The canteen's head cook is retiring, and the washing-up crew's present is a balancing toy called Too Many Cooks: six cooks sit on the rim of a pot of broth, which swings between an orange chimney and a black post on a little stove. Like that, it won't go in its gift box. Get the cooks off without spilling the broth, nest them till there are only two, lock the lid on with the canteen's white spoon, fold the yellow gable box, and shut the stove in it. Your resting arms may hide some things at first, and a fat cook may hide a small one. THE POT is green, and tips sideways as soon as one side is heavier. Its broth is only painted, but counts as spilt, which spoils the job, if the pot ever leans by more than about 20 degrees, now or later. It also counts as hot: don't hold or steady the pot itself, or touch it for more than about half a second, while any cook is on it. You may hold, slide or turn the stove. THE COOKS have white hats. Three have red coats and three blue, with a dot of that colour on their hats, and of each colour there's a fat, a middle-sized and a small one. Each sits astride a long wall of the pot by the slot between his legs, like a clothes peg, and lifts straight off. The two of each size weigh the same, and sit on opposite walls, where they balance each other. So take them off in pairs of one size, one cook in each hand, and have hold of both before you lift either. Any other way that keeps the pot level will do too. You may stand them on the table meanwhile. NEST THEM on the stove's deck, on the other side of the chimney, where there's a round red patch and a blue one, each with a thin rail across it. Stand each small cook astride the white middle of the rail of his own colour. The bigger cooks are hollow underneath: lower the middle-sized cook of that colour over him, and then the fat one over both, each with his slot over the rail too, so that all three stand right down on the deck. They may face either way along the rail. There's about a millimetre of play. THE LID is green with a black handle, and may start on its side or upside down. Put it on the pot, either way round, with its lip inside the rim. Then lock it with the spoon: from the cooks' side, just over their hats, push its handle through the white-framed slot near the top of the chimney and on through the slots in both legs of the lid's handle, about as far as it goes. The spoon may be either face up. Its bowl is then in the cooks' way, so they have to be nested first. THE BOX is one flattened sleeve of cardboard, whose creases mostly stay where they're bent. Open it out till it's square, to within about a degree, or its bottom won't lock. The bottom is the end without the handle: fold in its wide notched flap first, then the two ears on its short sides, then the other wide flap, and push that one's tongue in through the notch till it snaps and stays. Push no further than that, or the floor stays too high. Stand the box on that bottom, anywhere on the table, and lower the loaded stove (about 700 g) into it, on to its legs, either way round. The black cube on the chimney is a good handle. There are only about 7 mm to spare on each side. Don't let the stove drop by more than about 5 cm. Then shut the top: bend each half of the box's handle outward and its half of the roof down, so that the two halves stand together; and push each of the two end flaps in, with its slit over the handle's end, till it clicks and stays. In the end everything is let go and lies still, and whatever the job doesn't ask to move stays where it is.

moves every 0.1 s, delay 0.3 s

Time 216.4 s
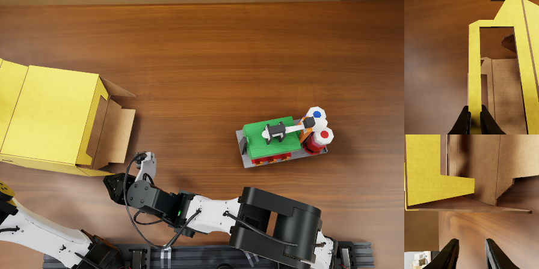C572 R439711289419542541545589495024 L356695339510573568599501485010

R479518514498504498500
R485519511498502497500
R491517510497502497500
R497511507497502498500
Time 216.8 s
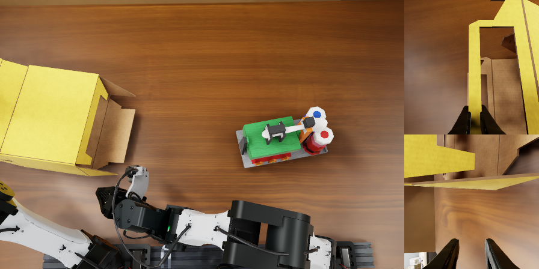C572 R434713284422544544547588494024 L356695339509573568599501485010

R499508504
R501508502
R502509502
R502509502
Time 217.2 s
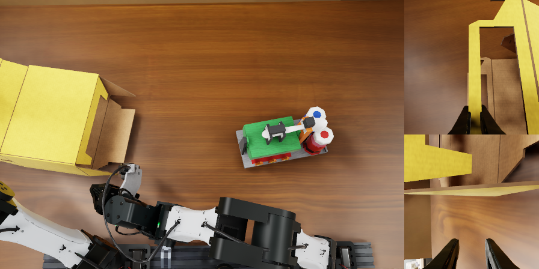C572 R430715286423545545548588494024 L356695339509573568599501485010

R502508502
R501505502
R500502500
hold
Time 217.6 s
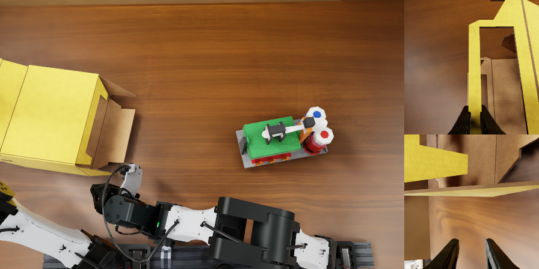C572 R431717287424547545549587492024 L356695339509573568599501485010

hold
hold
R500500511
R499500523
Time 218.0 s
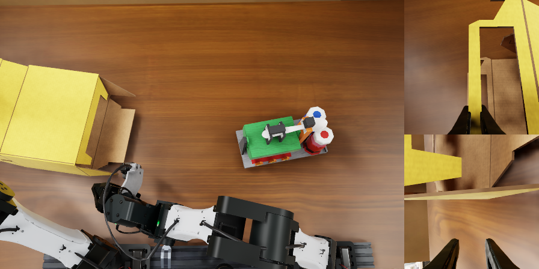C572 R431718287424547545549587491024 L356695339509573568599501485010

R498501532
R498501534
R493501527502497499500
R490501524502497499500
R487500522502497499500
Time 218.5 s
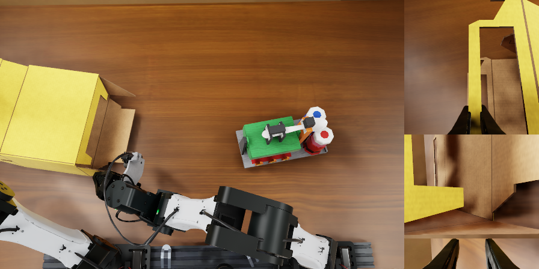C572 R431718297425547547548587488024 L356695339509573568599501485010

R485500520502498499500
R481498516502498500500
R478496513502498500500 L501502500
R483495508502498501500 L501503499
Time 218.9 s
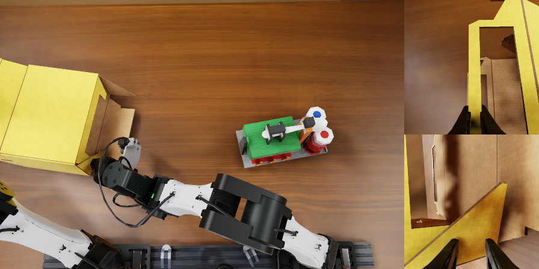C572 R427719305425548546549586488024 L356694339509573568599502485010

R490494503502498501500 L501503499
R513489505502497502500 L501503499
R532485510503497503500 L501503499
R550482515503497502500 L501503499
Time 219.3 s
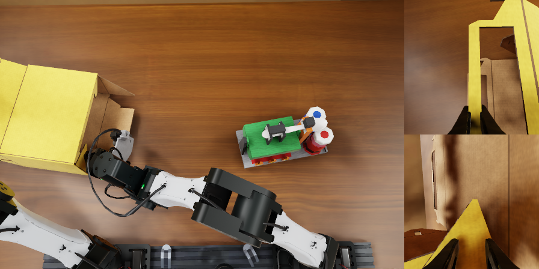C572 R423720309426549547549586488024 L356694339509573568599502485010

R557473517503497502500 L502503500
R548468523503496504500 L502502500
R539471527503495505500 L501503499
R527480538503495504500 L501503499
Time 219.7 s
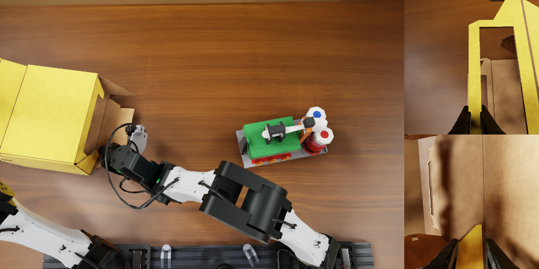C572 R437719315427549548549586487024 L356694339509573568599502485010

R520487545503494502500 L501503499
R513486550503494502500 L501502499
R508487554504493503500 L501502499
R506494553503493502500
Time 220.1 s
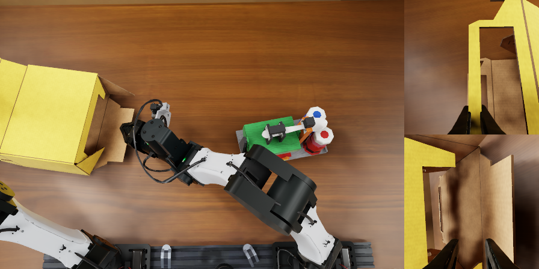C572 R449714330426545550545588486024 L356694339509573568599502485010

R506500551502493500500
R501503547502493498500
R496502545502493498500
R483506526503493497500
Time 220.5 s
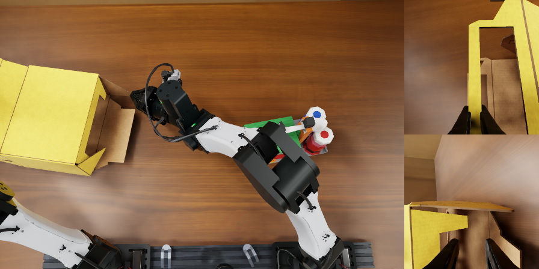C572 R452711350425543550543590487024 L356695339510573568599501485010

R474509510503494497500
R469513496502495497500
R466513488502496497500
R471510486502496498500
